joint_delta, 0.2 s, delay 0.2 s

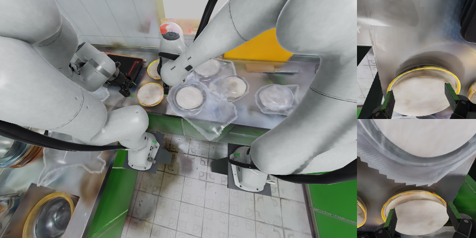R joints 14 31 40 -118 -15 151 141, 356 227 301, -5 25 -97, -98 -20 0, 88. L joints 27 -5 4 -158 -26 145 -46, 327 446 288, 5 -27 -96, 99 16 0, 88. Camera -91 10 924, 37 14 -92, 16 -98 -9

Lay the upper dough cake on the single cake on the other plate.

R546542468545491509531500 L500501500501501500500500
